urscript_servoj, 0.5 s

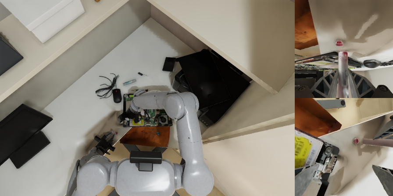R joints -162 100 121 -84 -10 -34 -14, 284 144 77, -35 47 -81, -39 71 59, 82. L joints 164 -65 -108 -129 165 3 23, 204 215 66, 74 -42 -53, 49 87 1, 15. Camera 67 0 1232, 31 1 -95, 4 -100 1
servoj([-2.8356, 1.7511, 2.1106, -1.4583, -0.1793, -0.5981, -0.2481]) # right
rq_move(2) # right
servoj([2.8674, -1.1393, -1.8937, -2.2553, 2.8843, 0.0517, 0.4000]) # left
rq_move(209) # left

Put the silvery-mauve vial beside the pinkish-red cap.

servoj([2.8265, -1.0807, -1.8159, -2.2227, 2.8894, 0.0511, 0.3230]) # left
rq_move(255) # left
